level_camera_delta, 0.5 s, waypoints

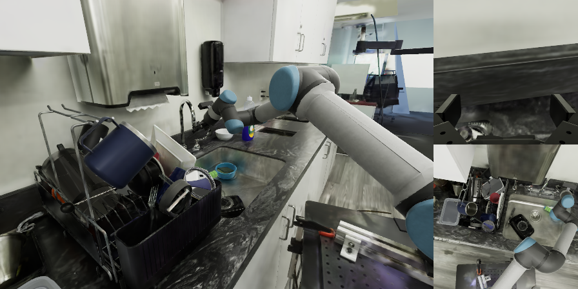R -96 327 1109, -53 69 49, 68 -1 73, 82. Camera 432, 0 35 94, 100 1 0

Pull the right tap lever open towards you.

R514508471499500500500
